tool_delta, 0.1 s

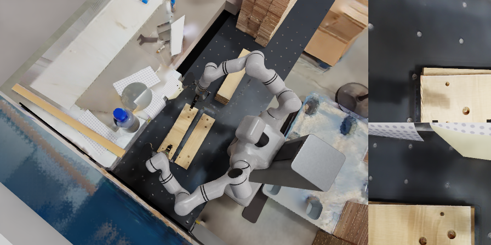R 65 1202 423, -19 97 -17, 42 24 87, 62. L -91 1201 119, 9 97 24, 46 -25 85, 62. Camera 1306, 0 97 24, 100 0 0

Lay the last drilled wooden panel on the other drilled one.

R502494505501499500500 L503492500500501499500
